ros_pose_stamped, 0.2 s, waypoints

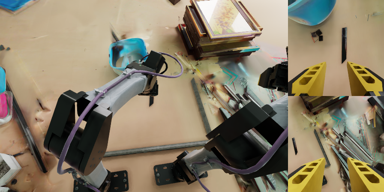R 189 -444 282, 41 -18 -89, -43 -90 -1, 45. L 337 -64 101, 38 -6 -92, -20 -98 -2, 45. Camera -18 -7 687, 48 -7 -87, -15 -99 0
right_pose: {position: {x: 0.1889, y: -0.4443, z: 0.2825}, orientation: {x: 0.950, y: -0.213, z: 0.225, w: 0.045}}
right_gripper: {position: 0.0450}
left_pose: {position: {x: 0.3374, y: -0.0644, z: 0.1010}, orientation: {x: 0.975, y: -0.098, z: 0.198, w: 0.012}}
left_gripper: {position: 0.0445}

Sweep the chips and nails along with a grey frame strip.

right_pose: {position: {x: 0.1890, y: -0.4437, z: 0.2830}, orientation: {x: 0.950, y: -0.211, z: 0.227, w: 0.043}}
right_gripper: {position: 0.0449}
left_pose: {position: {x: 0.3082, y: -0.0213, z: 0.1282}, orientation: {x: 0.979, y: -0.119, z: 0.166, w: 0.021}}
left_gripper: {position: 0.0443}
